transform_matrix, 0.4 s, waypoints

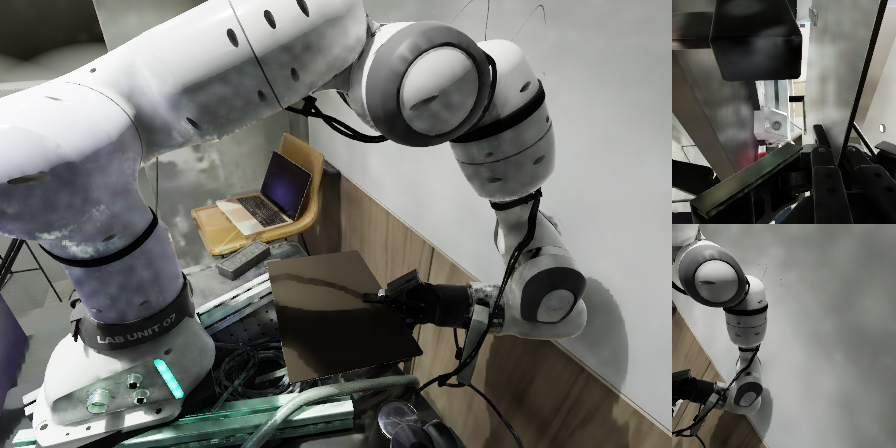R 341 -15 72, -86 52 1, 2 2 100, 4. Camera 76 -414 499, 39 78 -49, 90 -44 0
matrix: -0.518 0.023 -0.855 0.341 -0.855 0.021 0.518 -0.015 0.030 1.000 0.009 0.072; gripper: 0.004

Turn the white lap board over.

matrix: -0.538 0.038 -0.842 0.350 -0.843 -0.004 0.538 -0.014 0.017 0.999 0.034 0.077; gripper: 0.000
